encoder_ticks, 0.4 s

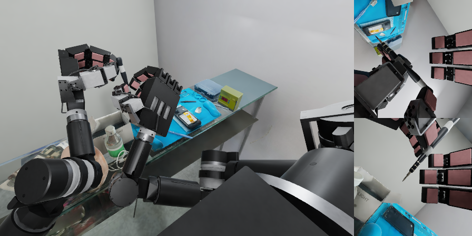R joints 143 -113 -138 -63 80 -99 -61, 558 -186 296, 68 18 72, 50 -82 -27, 14, tips -21 94 158, -29 118 147, -40 124 111, -37 143 86. L joints 12 113 145 71 42 -59 40, 582 -160 356, 1 -61 80, -90 34 27, 42, tips -21 -99 156, -31 -140 156, -38 -161 133, -36 -178 105. Torso joints 134. Base. Head -36 41. Camera 96 -37 563, 61 -44 -66, -58 -82 0
3679,765,474,1328,2955,927,1356,14,-21,94,158,-29,118,147,-40,124,111,-37,143,86,2186,3332,3696,2858,2527,1380,2504,42,-21,-99,156,-31,-140,156,-38,-161,133,-36,-178,105,134,0,0,2048,1636,2518

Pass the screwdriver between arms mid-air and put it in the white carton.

3679,765,474,1328,2955,927,1356,13,-21,93,159,-30,118,147,-40,123,111,-37,143,87,2183,3342,3698,2846,2532,1379,2499,41,-21,-99,156,-30,-140,157,-38,-162,134,-36,-178,105,134,0,0,2048,1638,2517
